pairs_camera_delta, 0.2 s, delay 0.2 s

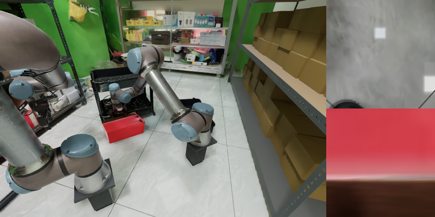R -382 81 1267, -5 80 60, -88 25 -40, 87. L -638 94 817, 0 85 53, 44 47 -76, 87. Camera 835, 0 -85 -53

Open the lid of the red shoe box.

R: position x=+6 y=-12 z=-21 rotation rx=+0.9 ry=-0.2 rz=+0.3 | L: position x=+0 y=+0 z=+0 grip=+1
